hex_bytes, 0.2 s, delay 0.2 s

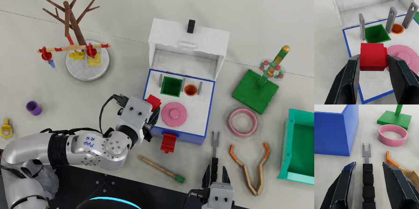R 143 889 121, 11 28 95, 99 -1 -12, 32. L -15 811 259, 45 48 75, 86 0 -51, 32. Camera 946, 0 95 31, 100 0 0

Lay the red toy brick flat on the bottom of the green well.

8008008008008008009B080284D8618717F87C5FFF
